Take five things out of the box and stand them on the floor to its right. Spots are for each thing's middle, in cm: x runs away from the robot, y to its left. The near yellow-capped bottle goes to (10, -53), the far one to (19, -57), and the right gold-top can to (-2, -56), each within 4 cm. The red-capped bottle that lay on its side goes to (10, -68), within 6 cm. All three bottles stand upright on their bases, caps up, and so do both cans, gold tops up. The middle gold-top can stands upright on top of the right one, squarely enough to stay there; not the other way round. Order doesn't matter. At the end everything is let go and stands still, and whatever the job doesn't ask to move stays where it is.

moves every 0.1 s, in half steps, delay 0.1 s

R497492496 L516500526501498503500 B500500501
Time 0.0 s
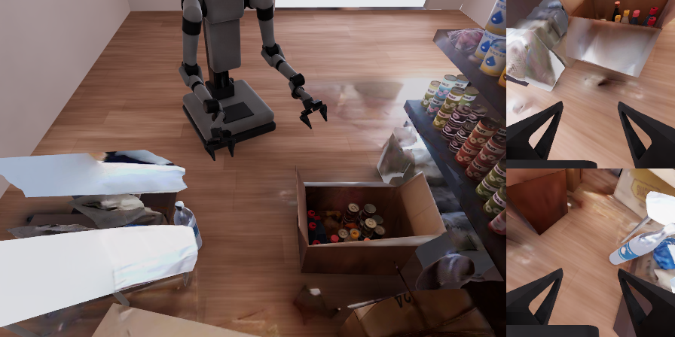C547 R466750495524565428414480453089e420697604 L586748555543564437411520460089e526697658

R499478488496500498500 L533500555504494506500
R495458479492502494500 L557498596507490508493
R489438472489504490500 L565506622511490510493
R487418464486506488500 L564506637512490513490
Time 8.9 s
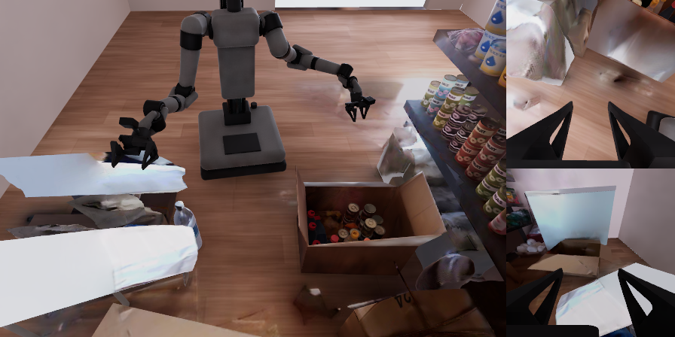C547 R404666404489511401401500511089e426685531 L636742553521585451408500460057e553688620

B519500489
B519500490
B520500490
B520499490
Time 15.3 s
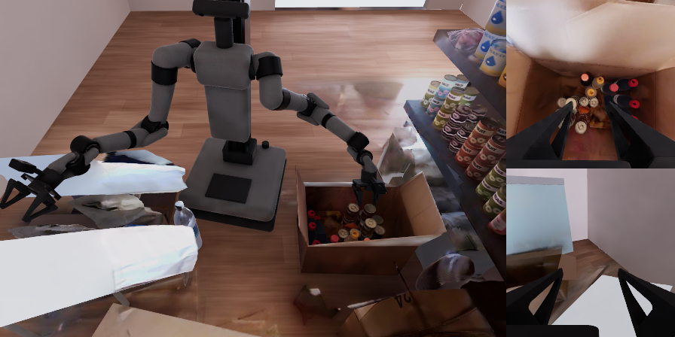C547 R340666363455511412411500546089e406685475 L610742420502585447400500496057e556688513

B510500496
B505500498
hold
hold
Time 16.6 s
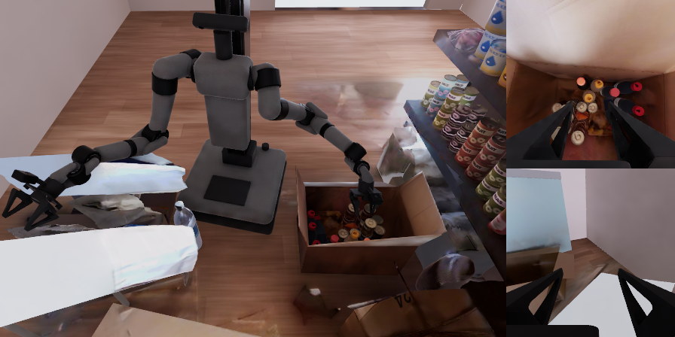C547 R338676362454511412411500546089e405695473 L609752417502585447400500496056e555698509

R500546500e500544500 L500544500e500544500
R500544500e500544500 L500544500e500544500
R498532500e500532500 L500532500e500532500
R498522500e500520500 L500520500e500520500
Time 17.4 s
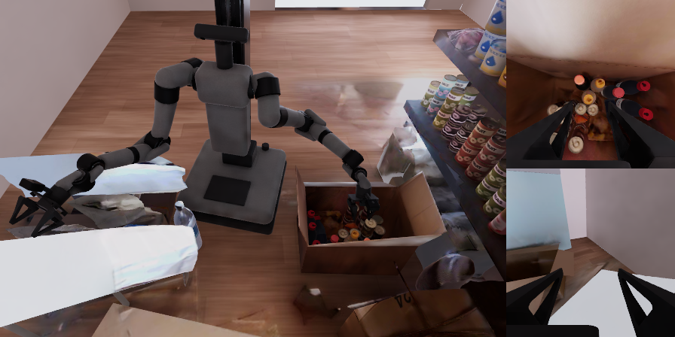C547 R338683362454510412411500546089e405702473 L609760417502585447400500496056e555706509

R500512500e500514498 L500510500e502514501
R500514500e500516498 L500510500e502514501
R500514500e500516500 L500512500e502514501
R500514500e500510500 L502506500e502510501
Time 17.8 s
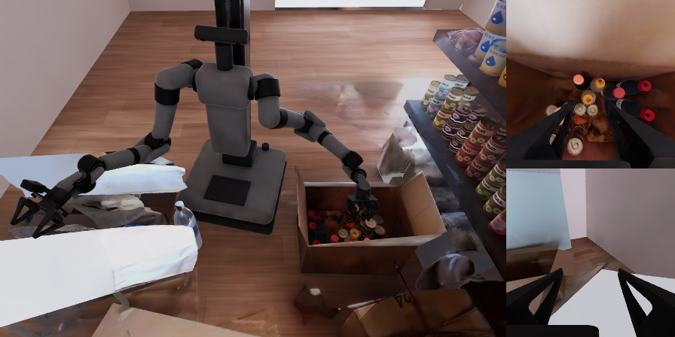C547 R338684362454510412411500546089e405703473 L609761417501584447400499496056e555707509

R500510500e500510500 L502506500e502508501
R500510500e500510500 L500508500e502510501
R500512500e498512499 L502508500e502512501
R500512500e500514498 L500510502e502514501
R498514500e498516499 L502510501e503514503
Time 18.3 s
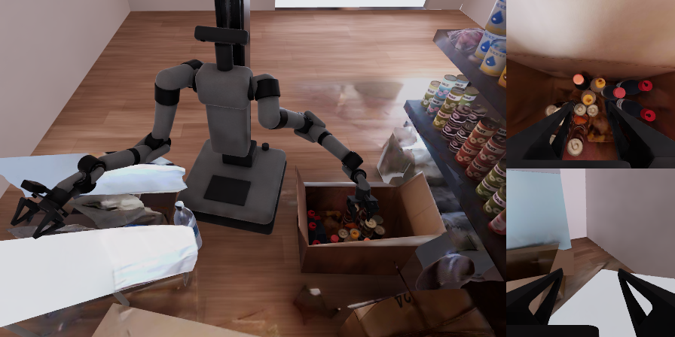C547 R338685362454510412411500546089e405704473 L609762417502585447400500496056e555708509

R500514500e500516500 L500510500e502514501
R500514502e500512500 L500508500e500510502
R500510500e500510500 L500508500e502508501
R500510500e500510498 L500508500e502510501
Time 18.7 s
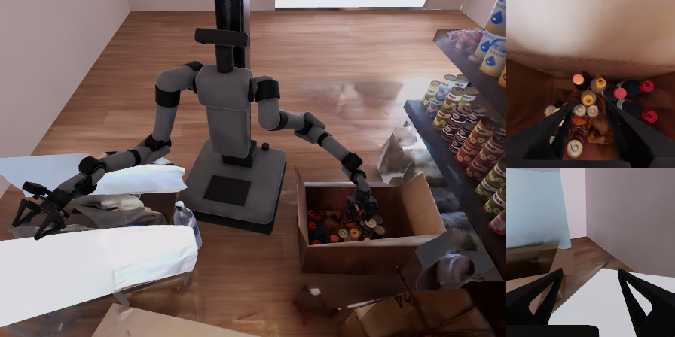C547 R338686362454510412411500546089e405706473 L609763417501584446400499496056e555710509

R500510500e498512499 L500510502e502512501
R500510500e498512499 L502508501e503510503
R500508500e500510500 L502506500e502508501
R500508500e500504500 Le500504502
R500506500e500502500 Le500502502
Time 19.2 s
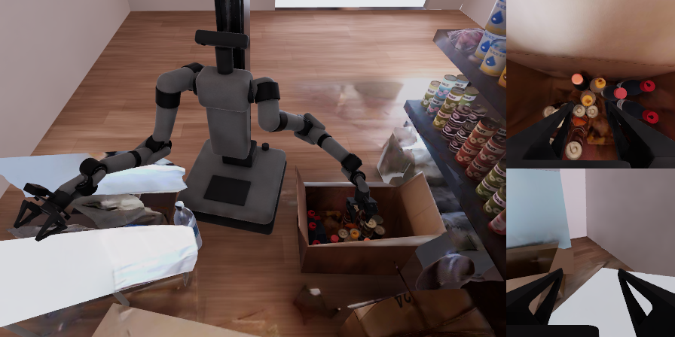C547 R338688362454510412411500546089e405707473 L608764417501584446400499496056e555711509

R500504502e500502500 Le500502502
R500504502
hold
hold
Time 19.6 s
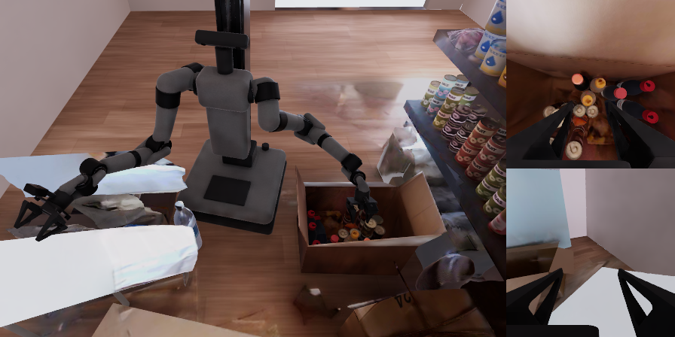C547 R338688362454511412411500546089e405707473 L609764417501584446400499496056e554711509

hold
L507528511500498498500
L513554521500496498500
L509586520
L506600515
L501584498e480526466
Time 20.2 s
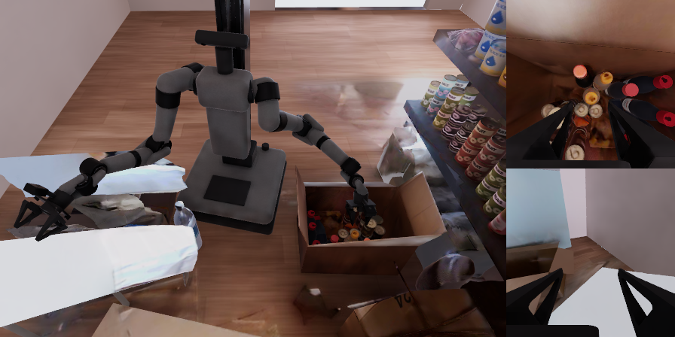C547 R338688362454511412411500546089e405707473 L611778420503585447400500495056e553713508

L501564485e482524461
L493550481
L491546488
L501536494
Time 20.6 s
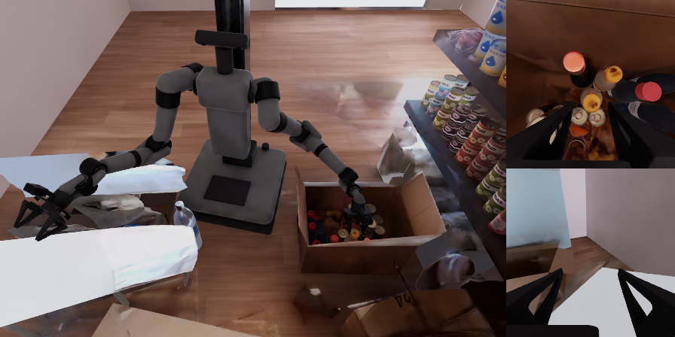C547 R338688362454511412411500546089e405707473 L611787418503584446400501495056e551715503

L499530494
L497520495500500500460
L497510497500500500460
L495508497500500500460
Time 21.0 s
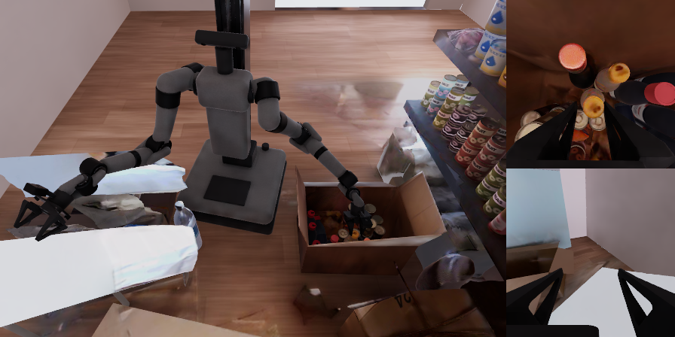C547 R338688362454511412411500546089e405707473 L612790418504584447400501494036e551716501

L495506497500500500470
L495508497500500500470
L496508499500500500470
L496486499
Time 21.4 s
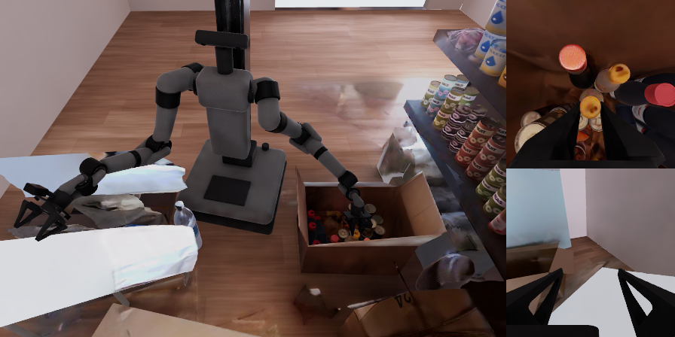C547 R338688362454511412411500546089e405707473 L612790418504584446400501494031e551716501

L496466501
L499438496
L507420494
L504408493
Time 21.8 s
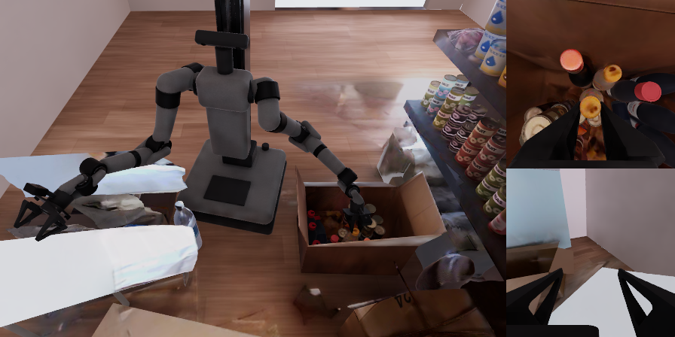C547 R338688362454511412411500546089e405707473 L611783419504585448400501493031e551715504

L500402492
L502390491e509490510
L502382491e512490505
L500368484494502499490
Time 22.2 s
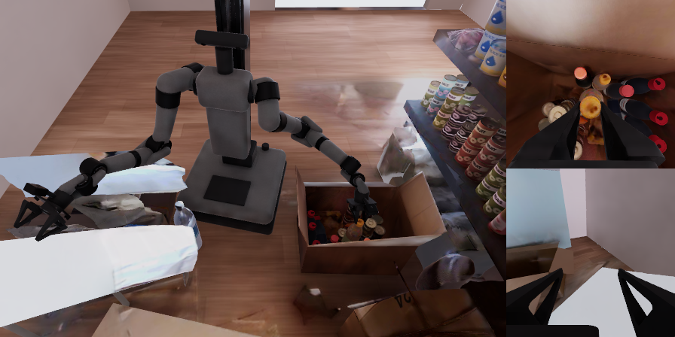C547 R338688362454511412411500546089e405707473 L610766419503585448400499493031e552713508

L497360478490502500490
L494352473486504501490
L487354470482506502490
L486368475482508502490
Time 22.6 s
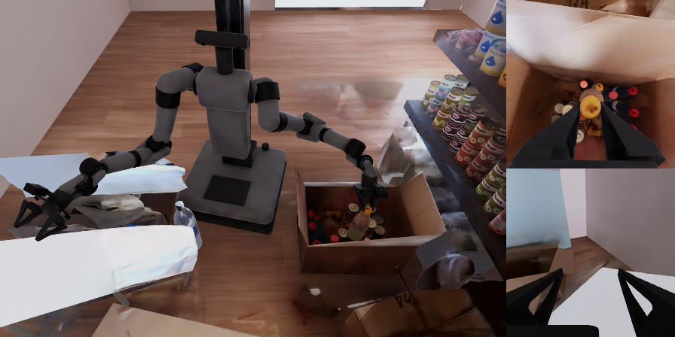C547 R338688362454511412411500546089e405707473 L610739416502582442400498493031e556709508

L485380479484508500490
L484402483487508499490
L486416483487508499490e510494483
L489452488492506500490e505500485
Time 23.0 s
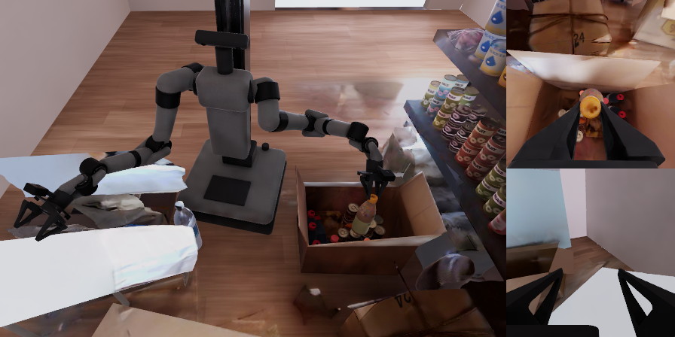C547 R338688362454511412411500546089e405707473 L608719414499576435400496496031e559706507

L496474491
L499488496
L500490498
L500490498
L500490498
L500492498
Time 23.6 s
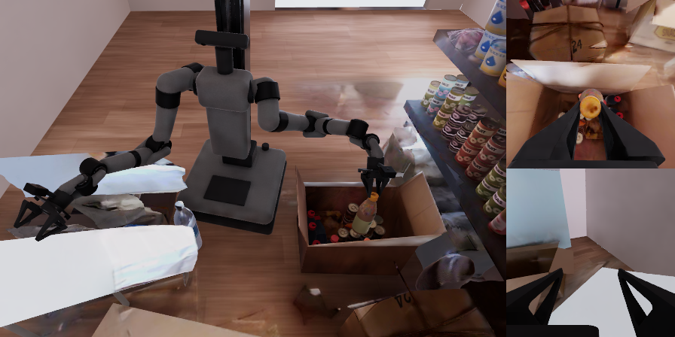C547 R338688362454511412411500546089e405707473 L608715413498575433400496498031e559706505

L497494497
L498498499
hold
hold
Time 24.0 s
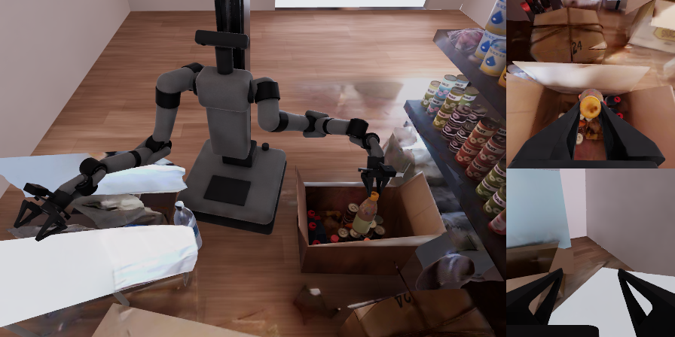C547 R338688362454511412411500546089e405707473 L607714413498574433400496498031e560706505

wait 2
L488474495500508498490
L476446487497516495490
L458410469491526490490
L442396456489532490490
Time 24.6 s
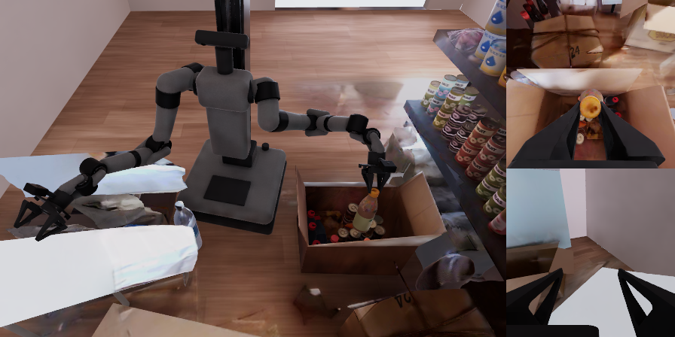C547 R338688362454511412411500546089e405707473 L603704411494572431400499507031e563703503

L432402432487534491490
L427414410487532491490
L418452388490528494490
L415482378491524496490
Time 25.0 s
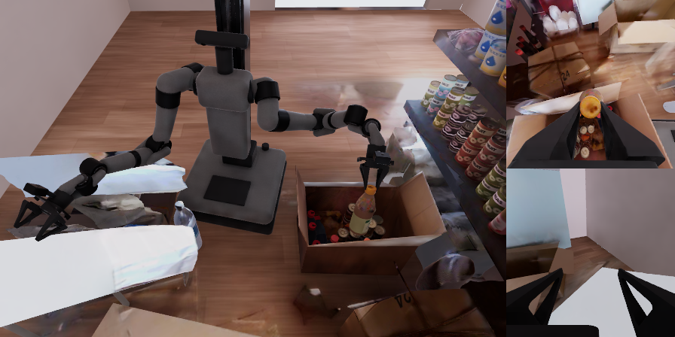C547 R338688362454511412411500546089e405707473 L589688395483567428404505528031e567698494

L421522383496516499490
L427540392500510498490
L427562402502504500490
L426576413504502501490
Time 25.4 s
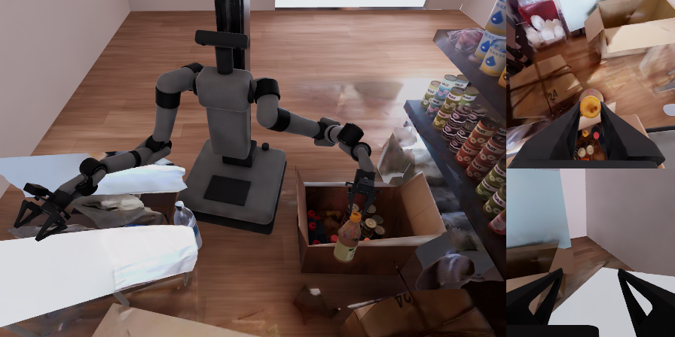C547 R338688362454511412411500546089e405707473 L575696375477568430407505536031e568698481

L427586425504498501490
L430588430504494501490
L430594441506490501490
L423598446506490501490
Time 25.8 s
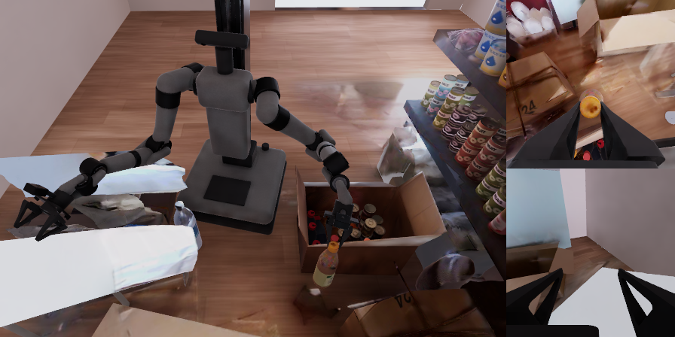C547 R338688362454511412411500546089e405707473 L559715361478571434406503535031e561703470

L416600458508488500490
L414602465508486500490
L407604481508482500490
L406604494510480500490
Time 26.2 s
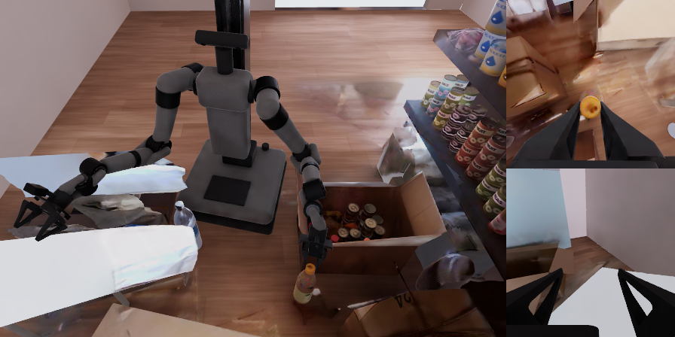C547 R338688362454511412411500546089e405707473 L541739353485576437403501524031e545712464

L404606519513478501490e406546504
L404606535513478501490
L412612552513480501490
L420622562515482501490
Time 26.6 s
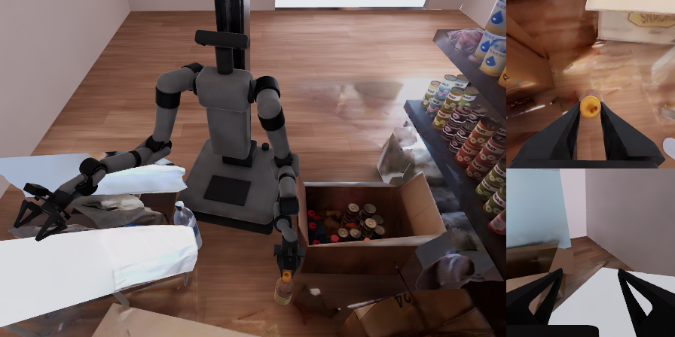C547 R338688362454511412411500546089e405707473 L524759359496581442400501509031e528720466

L441622553513488501490
L458616539508492500490
L481596517
L493584504
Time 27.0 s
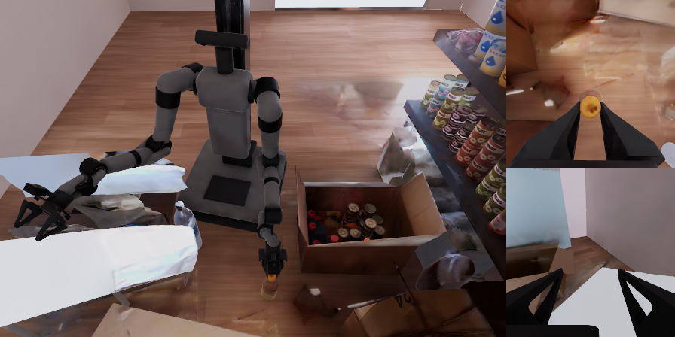C547 R338688362454511412411500546089e405707473 L517782367499585447400500501031e518724471

L491562498
L488544495
L487524491e482500494
L487518491e482500494
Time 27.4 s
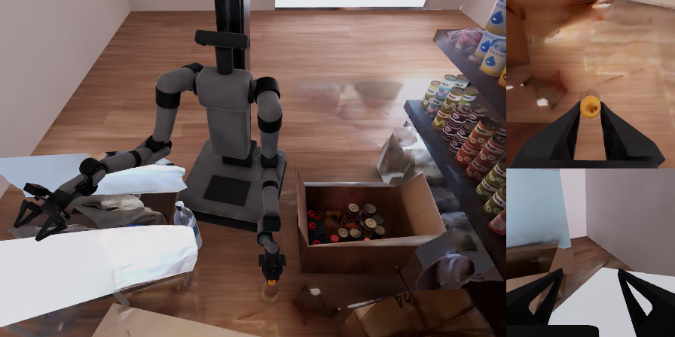C547 R338688362454511412411500546089e405707473 L517792367500585448400501502031e516724470

L488510495
L490508500
L491508504
L491508504
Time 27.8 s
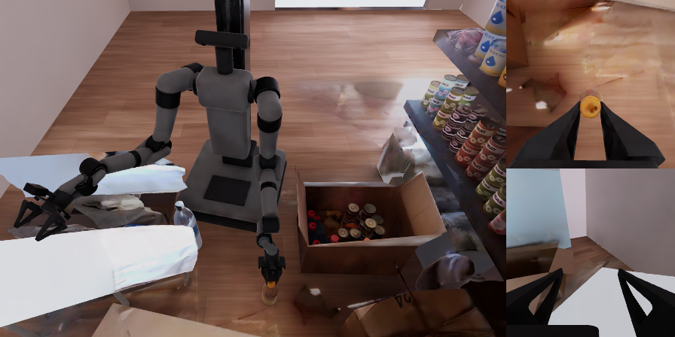C547 R338688362454511412411500546089e405707473 L517792366500584446400501502031e515724469

L491508504
L491508504
L493506504
L495506503
L495506503
L495506503
L496504501
L496502501
L497504503
L496504501
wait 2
L500504502
hold
L500502502500500500527
L500502500500500500527
L500502500500500500524
L504500501500500500505
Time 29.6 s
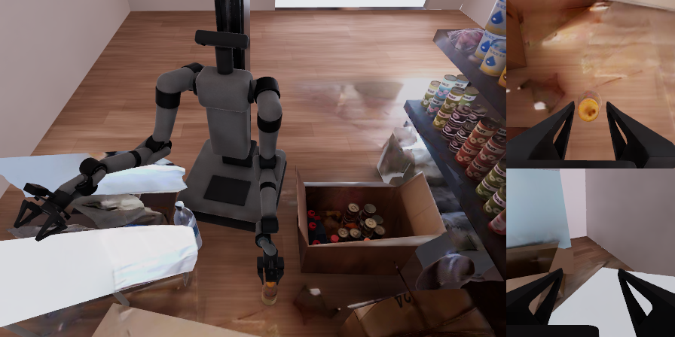C547 R338688362454511412411500546089e405707473 L515793366499585447400501502055e515724469

L506478499
L506456499
L505418495498498500500
L507394494496498501500
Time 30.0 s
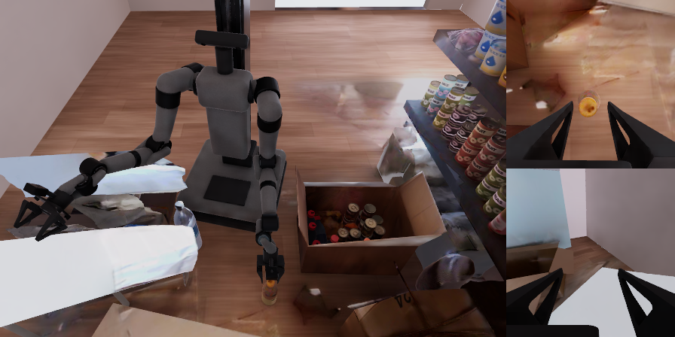C547 R338688362454511412411500546089e405707473 L515784366498585447400499502055e515724470

L525376486486498503500
L542370480481496505500
L565374480477496508500
L567376480474496512500
